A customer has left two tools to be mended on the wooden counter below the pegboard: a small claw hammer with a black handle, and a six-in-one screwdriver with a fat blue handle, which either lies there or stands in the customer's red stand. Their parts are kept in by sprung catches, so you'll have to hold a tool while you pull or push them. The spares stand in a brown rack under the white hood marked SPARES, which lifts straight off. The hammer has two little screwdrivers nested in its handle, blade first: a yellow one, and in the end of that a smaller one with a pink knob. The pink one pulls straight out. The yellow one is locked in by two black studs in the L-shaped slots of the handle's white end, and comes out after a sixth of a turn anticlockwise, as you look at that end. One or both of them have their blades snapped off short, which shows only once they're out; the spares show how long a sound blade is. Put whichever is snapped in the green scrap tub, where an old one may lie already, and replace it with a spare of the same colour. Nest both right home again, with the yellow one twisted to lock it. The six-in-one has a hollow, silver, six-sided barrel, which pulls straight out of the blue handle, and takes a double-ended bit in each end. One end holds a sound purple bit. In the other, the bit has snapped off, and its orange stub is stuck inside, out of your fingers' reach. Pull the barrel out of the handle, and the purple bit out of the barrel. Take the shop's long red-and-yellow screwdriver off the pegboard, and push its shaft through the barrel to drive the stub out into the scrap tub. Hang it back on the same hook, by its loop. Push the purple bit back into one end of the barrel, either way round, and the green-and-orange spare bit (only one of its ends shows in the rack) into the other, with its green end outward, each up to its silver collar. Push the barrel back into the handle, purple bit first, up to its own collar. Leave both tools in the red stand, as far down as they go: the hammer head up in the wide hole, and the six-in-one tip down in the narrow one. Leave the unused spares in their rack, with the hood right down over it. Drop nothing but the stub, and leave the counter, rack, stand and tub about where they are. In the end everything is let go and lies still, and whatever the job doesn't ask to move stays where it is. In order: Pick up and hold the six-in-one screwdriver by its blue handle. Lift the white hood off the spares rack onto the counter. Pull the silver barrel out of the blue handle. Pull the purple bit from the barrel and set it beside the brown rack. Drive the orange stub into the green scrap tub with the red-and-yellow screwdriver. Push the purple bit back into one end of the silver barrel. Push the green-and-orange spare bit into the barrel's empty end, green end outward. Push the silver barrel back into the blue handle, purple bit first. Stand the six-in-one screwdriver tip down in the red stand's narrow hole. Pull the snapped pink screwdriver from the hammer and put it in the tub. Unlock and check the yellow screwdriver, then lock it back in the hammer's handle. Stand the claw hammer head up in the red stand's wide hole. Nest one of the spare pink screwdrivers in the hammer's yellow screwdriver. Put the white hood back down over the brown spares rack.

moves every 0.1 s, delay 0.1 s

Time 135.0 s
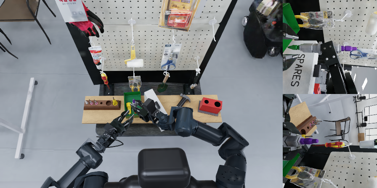C563 R482739357429535562566500575020e597734294 L479756350566503575575499434035e396735240

L505488503
L508494507501500499500
L509495508
L506500504
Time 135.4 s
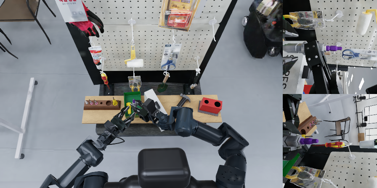C563 R482739357429535562566500575020e597734294 L482749352565500576576500435041e396735242

L505502503
L505504503
L505503503
L505503504
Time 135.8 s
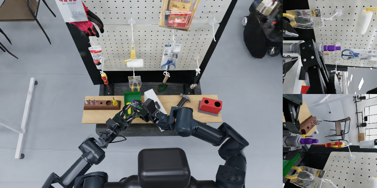C563 R482739357429535562566500575020e597734294 L484749354565500576576500435041e398738244

L506503504
L505503503
L503503501
L501504499
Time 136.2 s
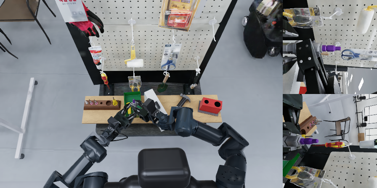C563 R482739357429535562566500575020e597734294 L485749357565500576576500435041e399739245

L501504498500501500460
L501504498500501500460
L501504498500500500472
L499504500499499500478
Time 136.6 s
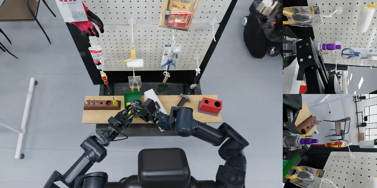C563 R482739357429535562566500575020e597734294 L486749356566500575575500434023e400739246

L499504500499499500478
L498503499500499500478
L498503499
L498503499
